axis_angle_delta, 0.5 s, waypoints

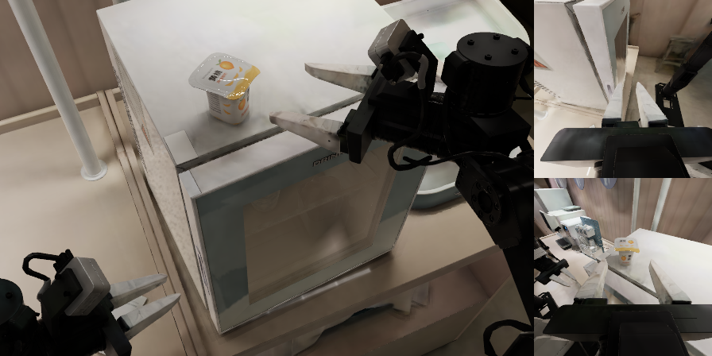R 356 -256 530, 78 61 -14, 62 -78 -1, 71. L 273 -47 376, 20 -94 -29, -98 -21 -1, 25. Camera -7 -48 956, 52 -25 -82, -42 -91 1

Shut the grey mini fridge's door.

done
